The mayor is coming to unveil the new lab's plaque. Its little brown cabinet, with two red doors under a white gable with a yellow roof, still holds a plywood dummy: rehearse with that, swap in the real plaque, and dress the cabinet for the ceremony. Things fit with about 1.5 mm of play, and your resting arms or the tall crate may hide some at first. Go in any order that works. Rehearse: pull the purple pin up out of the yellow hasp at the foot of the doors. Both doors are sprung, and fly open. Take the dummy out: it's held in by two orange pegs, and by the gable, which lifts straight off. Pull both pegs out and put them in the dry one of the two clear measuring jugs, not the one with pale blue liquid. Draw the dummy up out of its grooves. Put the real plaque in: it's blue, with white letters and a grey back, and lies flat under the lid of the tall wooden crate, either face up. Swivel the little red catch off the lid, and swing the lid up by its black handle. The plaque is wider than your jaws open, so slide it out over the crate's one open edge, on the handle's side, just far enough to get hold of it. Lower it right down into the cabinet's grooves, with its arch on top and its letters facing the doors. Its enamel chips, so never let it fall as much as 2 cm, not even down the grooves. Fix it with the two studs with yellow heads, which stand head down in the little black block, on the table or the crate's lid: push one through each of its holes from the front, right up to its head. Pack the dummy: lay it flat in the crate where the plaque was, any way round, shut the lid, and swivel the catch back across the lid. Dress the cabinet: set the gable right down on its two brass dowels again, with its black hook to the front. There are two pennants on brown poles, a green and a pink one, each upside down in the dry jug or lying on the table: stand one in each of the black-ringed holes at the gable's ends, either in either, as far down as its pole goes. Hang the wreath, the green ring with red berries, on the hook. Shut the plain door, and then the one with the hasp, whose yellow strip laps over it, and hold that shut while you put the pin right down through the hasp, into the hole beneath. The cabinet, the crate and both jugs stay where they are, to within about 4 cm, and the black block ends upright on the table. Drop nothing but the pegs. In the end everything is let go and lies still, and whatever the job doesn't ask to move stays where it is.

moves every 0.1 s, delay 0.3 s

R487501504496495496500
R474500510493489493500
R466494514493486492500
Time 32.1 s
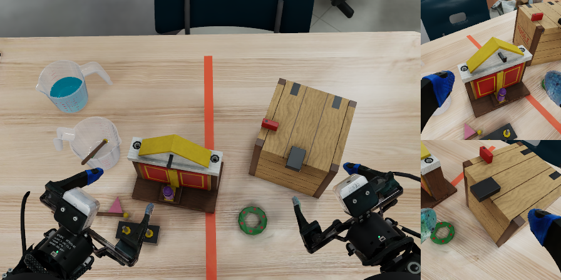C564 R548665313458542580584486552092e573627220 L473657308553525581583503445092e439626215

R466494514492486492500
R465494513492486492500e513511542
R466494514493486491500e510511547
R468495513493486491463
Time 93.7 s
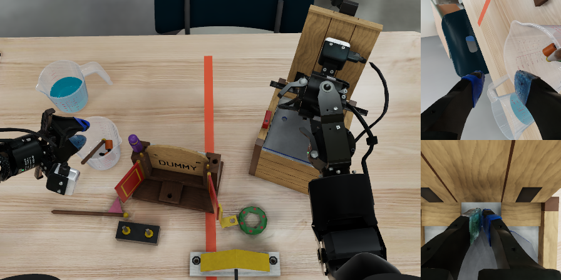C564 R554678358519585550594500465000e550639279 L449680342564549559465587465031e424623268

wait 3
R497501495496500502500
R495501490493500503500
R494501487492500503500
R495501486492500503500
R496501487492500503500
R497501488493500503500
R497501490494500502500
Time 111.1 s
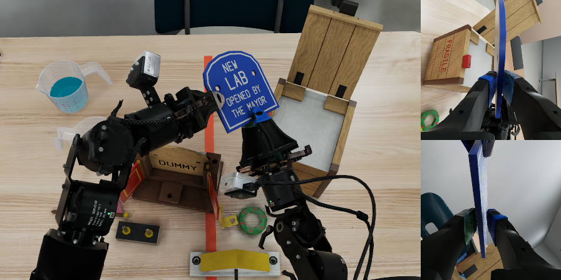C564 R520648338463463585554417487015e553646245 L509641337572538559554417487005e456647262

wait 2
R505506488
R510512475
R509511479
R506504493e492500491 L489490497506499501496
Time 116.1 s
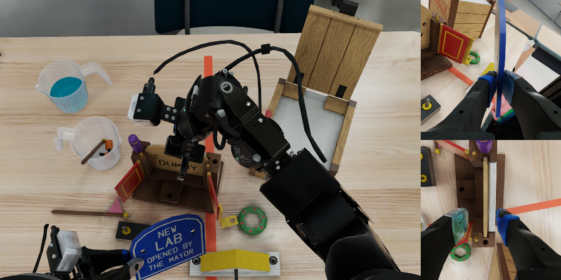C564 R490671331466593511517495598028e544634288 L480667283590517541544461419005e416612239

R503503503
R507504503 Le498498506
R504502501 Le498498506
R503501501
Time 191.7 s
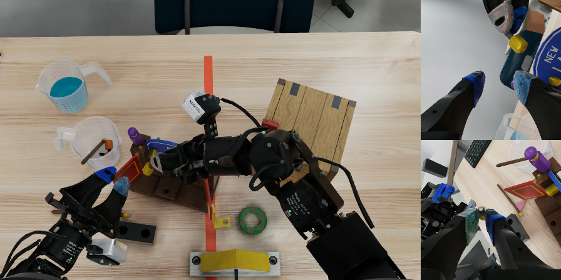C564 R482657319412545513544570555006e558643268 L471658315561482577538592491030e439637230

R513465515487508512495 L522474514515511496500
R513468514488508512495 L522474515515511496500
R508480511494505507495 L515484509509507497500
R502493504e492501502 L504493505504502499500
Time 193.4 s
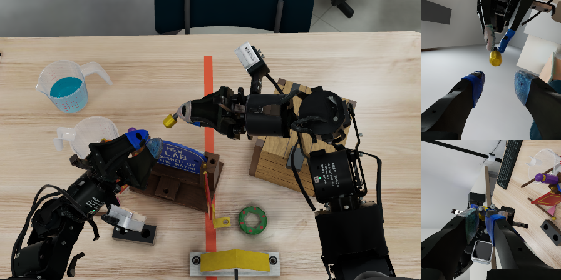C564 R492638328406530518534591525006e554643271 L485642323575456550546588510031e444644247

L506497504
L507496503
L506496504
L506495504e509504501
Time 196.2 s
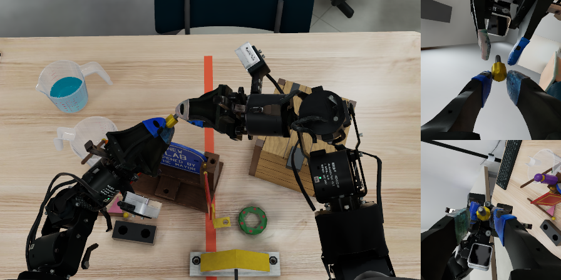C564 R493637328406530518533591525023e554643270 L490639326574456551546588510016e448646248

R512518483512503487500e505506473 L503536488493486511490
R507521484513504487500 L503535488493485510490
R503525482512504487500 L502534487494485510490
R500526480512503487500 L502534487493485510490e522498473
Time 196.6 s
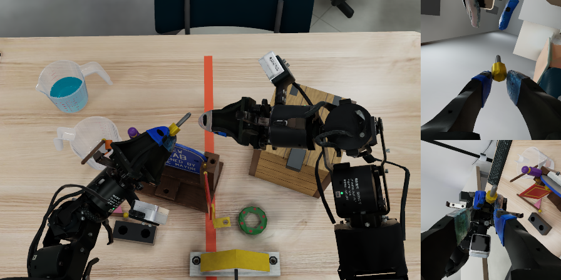C564 R501639324410536523542586530023e558644264 L491647325572466561536593510016e449645243

R500526480512503487500 L502534489493485510490e523498476
R501525481511503487500 L501533490493484510490
R501514488506501493500 L501534491493485511490
R500503494502499498500 L502532493494487509490
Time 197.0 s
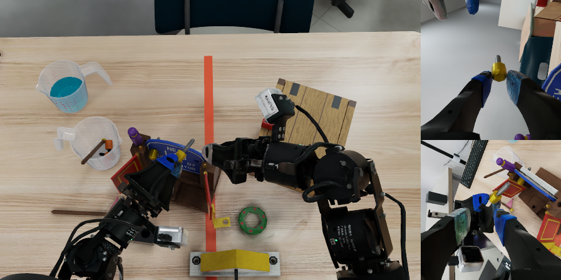C564 R503650317419546536558571540023e560645251 L493661321561483577518598507016e455645233

L501523495496491505490e500499498
L500519498496492504490e486500504
L503518497496495506490
L505516498497496505490
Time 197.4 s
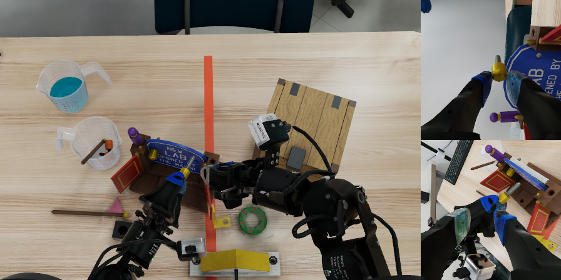C564 R503655313423550541564563543023e561644243 L493673319546498589503600501016e463644228

L504514499498497504490
L503511499499498504490
L502507500499499503490e489501511
L503505502
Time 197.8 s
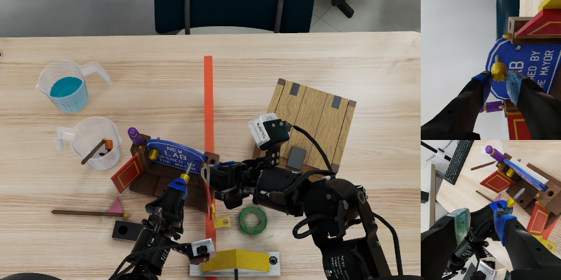C564 R503654313424550541564563544023e561644243 L493680318536505593498600496016e457644230

L502505504
L500505504
L500503504e490501514
L502501503e488501515
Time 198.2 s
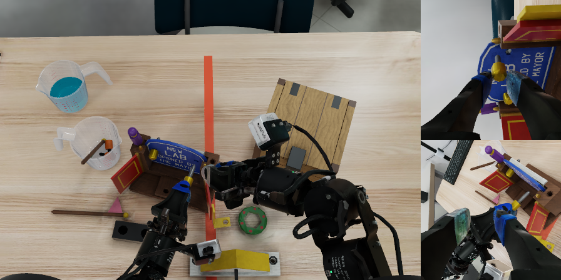C564 R503654313424550541565562544023e561644243 L494682318535507593495600495016e454645234

L502501502
L500502502
L499502502
Le494500508
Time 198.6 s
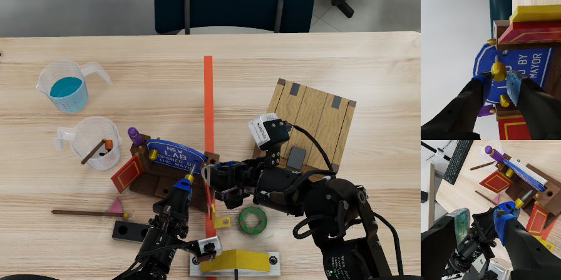C564 R503654313424550541565562544023e561644243 L495684320534507594495600494016e452645238

Le494499507
hold
hold
hold
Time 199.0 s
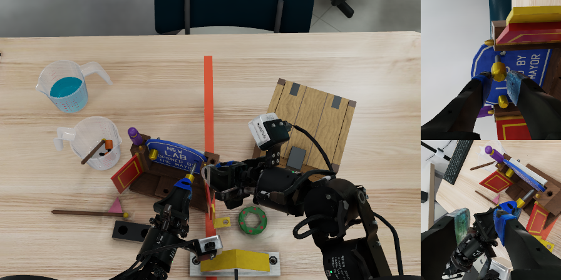C564 R503654313424550541565562544023e561644243 L495684320534507594495600494016e451646240

hold
L499500501
L499501502
L500502502
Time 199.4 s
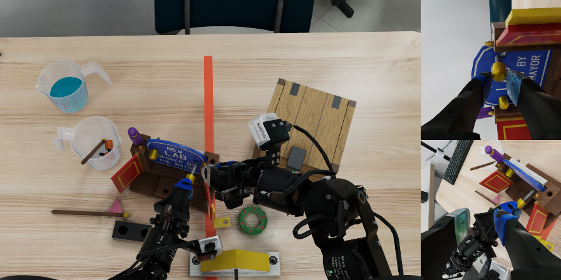C564 R503654313424550541565562544023e561644243 L495684320535507593495600494016e450645240

L501502502e496500509
L501502501e494500510
L502501501
L501501501
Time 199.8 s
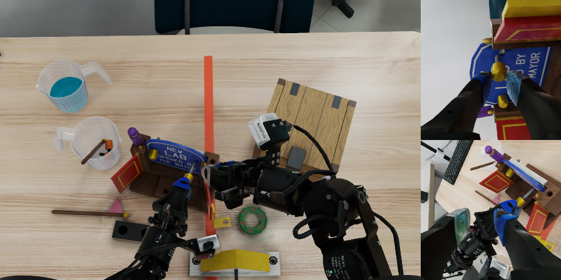C564 R503654313424550541565562544023e561644243 L495685321534507594495600494016e450646241

L501501502
L501501501
L501501501e497500508
L502501501e496499509
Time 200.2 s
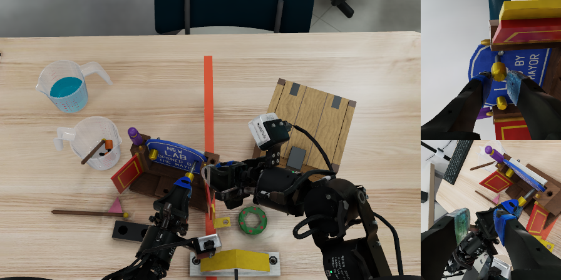C564 R503654313424550541565562544023e561644243 L495685321535507594494600494016e449646244

L502501501
L501500502
L501500502
L502500503
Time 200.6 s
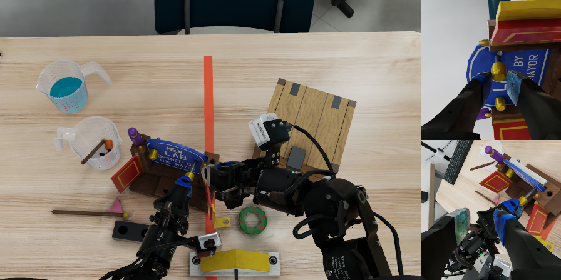C564 R503654313424550541565562544023e561644243 L495686322534507594495600494016e448645246

L503501504
L502501506
L504500508e500500511
L503500507e500500510
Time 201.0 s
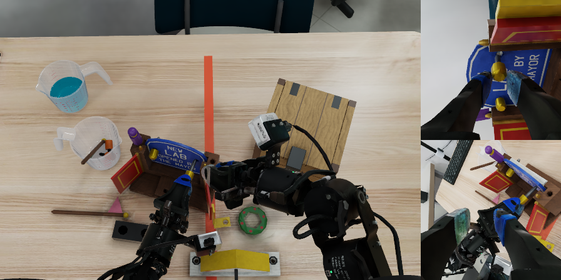C564 R503654313424550541565562544023e561644243 L495686323535507594494600495016e448646247

L503499507
L503500506
L502500506
L502500507
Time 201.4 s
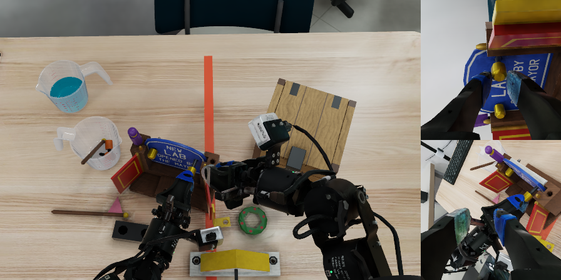C564 R503654313424550541565562544023e561644243 L496686325535507593494600494016e448646250

L502500508
L502500507
L502500507
L502500508
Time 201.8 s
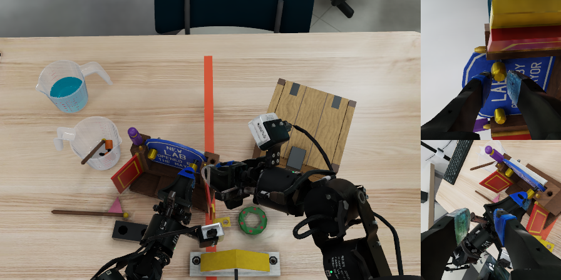C564 R503654313424550541565562544023e561644243 L496687327536507593494600495016e449646251

L501500507
L500500505
L500500504
L500500500500500500490
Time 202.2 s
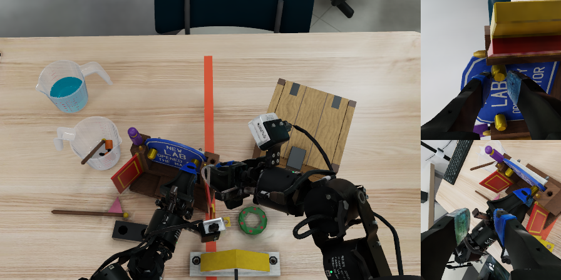C564 R503654313424550541565562544023e561644243 L497687329536507593494600495016e450646253

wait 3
L501500500500500500514
L500500500500500500509
L500500500500500500506
hold
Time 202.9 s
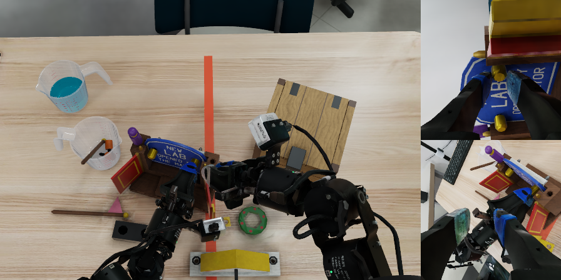C564 R503654313424550541565562544023e561644243 L497687329536507593494600495017e450646253

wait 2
L497499488
L493497477
L480497482494499501475
L470496494489497502475
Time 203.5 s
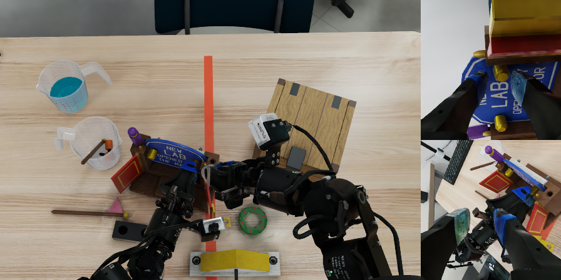C564 R503654313424550541565562544023e561644243 L497686329536506593494600495024e449646252

L470492501491497502489
L484493500495499501500
L488500502497499500500
L488504505
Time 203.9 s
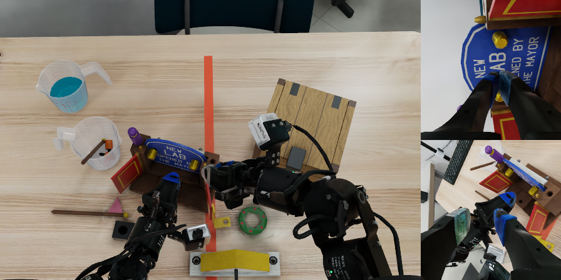C564 R503654313424550541565562544023e561644243 L488685325532516593493599486000e442643248

L487505506499499500500
L488504506499498500500
L491502505
L493502504
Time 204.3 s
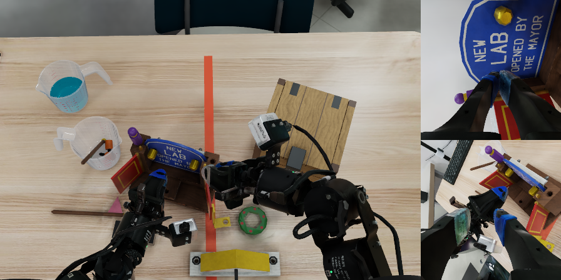C564 R503654313424550541565562544023e561644243 L483685326530520593493598481000e438641247

L493502504499499500500e502501496
L492502504e503502495
L493504502
L497504500
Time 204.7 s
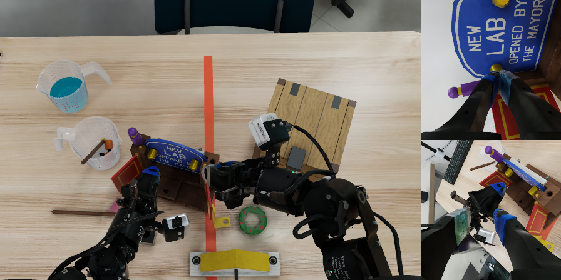C564 R503654313424550541565562544023e561644243 L479686328529521594494598480000e437640248

L499503499
hold
hold
hold
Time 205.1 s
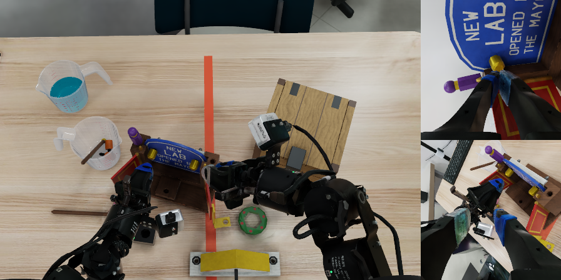C564 R503654313424550541565562544023e561644243 L477687329528522594493598479000e438641247

hold
L501500501
L502501503
L502501504
L501500506
L502500506
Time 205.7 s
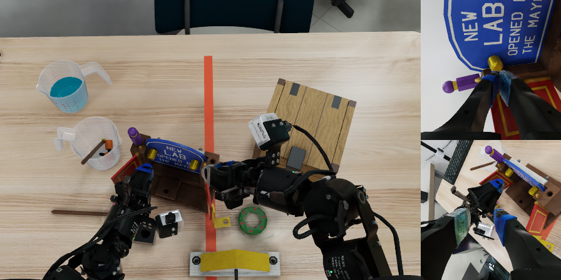C564 R503654313424550541565562544023e561644243 L477687329528522593494598479000e438641247

L502500506
L502501505
L501501505
L500500500
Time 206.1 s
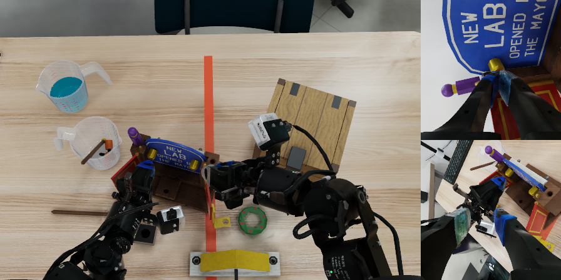C564 R503654313424550541565562544023e561644243 L477687331528521594494598480000e439641248

L500500500
L500500499
hold
hold
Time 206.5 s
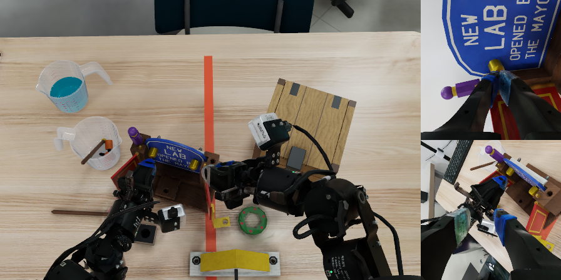C564 R503654313424550541565562544023e561644243 L478687331528521594494598480000e439642249

hold
hold
L496501490
L492502481
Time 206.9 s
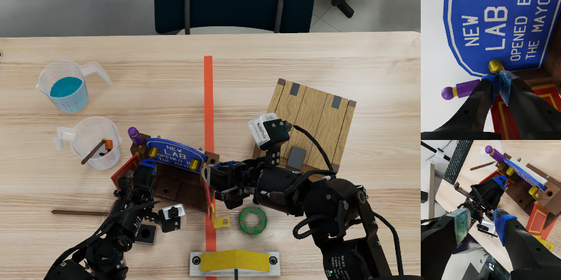C564 R503654313424550541565562544023e561644243 L478687331528521594494598480000e439641249

L501500478500504500500
L514496481501508499500
L526493488501511498500
L529495491500511499500
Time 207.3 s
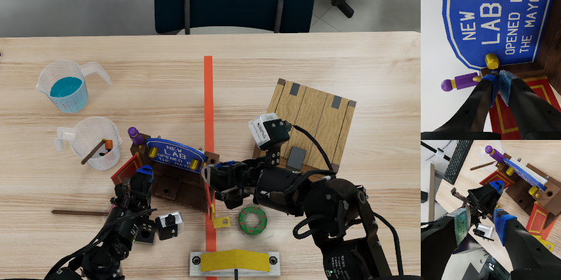C564 R503654313424550541565562544023e561644243 L477688327528522593494598479000e438640247

L526496495500509499500e507504497
L521496497501507498500e507504497
L515499499500504498500
L513502500499504499500
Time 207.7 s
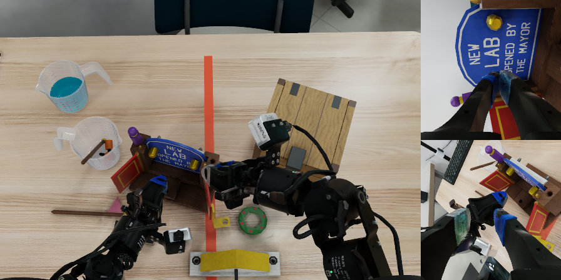C564 R503654313424550541565562544023e561644243 L485686322541522589492598480000e437640245

L512502502499503499500
L509502502499503499500
L508503501499503499500
L508503501
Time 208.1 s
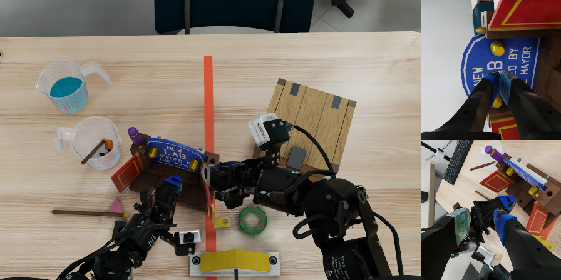C564 R503654313424550541565562544023e561644243 L491686322547521586493598480000e439641246

L509502501499502499500
L508502501
L504501501
L502500500
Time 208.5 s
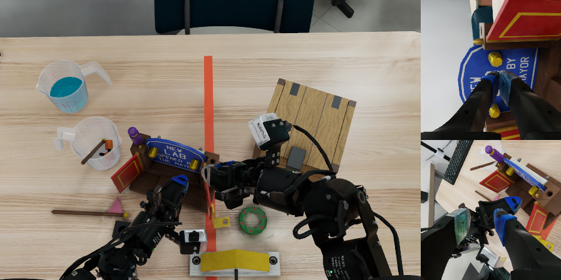C564 R503654313424550541565562544023e561644243 L494687323549521584493598479000e441642247

hold
hold
L502500502
L503501504
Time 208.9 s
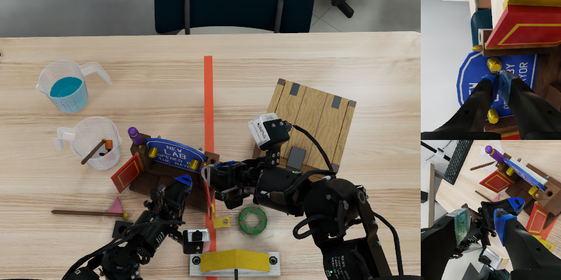C564 R503654313424550541565562544023e561644243 L496687323550522584493597479000e441643247

L503501505
L503501505
L502501505
L503500506
L502500506
L503500506
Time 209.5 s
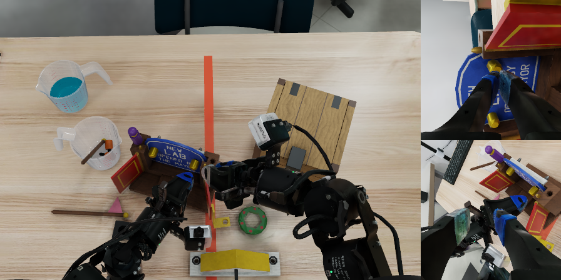C564 R503654313424550541565562544023e561644243 L496687325550522584493598479000e442643249

L500500500
L500500500
hold
hold
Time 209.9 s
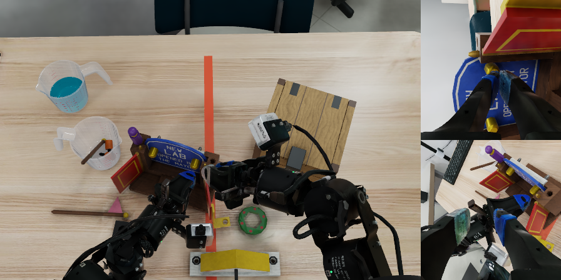C564 R503654313424550541565562544023e561644243 L497688326551522583493597478000e443644249

R506511493505499496476 L497499490
R513523486509498491476 L493498479
R510519487504498493490 L494499482
R505520493505498493500 L492500481496499497500
R505529496509498490500 L490497478494497493500
